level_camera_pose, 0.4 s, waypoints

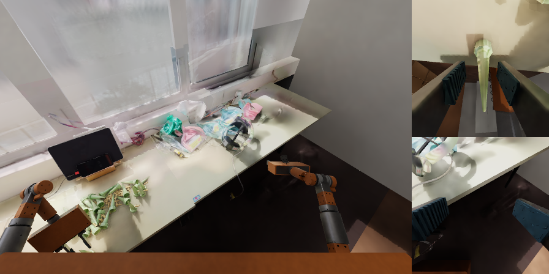R 388 743 546, 0 67 75, 100 1 -1, 88. L -489 780 153, 42 80 -42, 70 0 71, 41. Base. Camera 841, 0 71 71, 100 0 0
R597686386500567575600501499088 L378695288542580458570500571041 B500500500

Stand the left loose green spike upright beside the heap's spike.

R597686386500567574600502499088 L375687295542581459570500571042
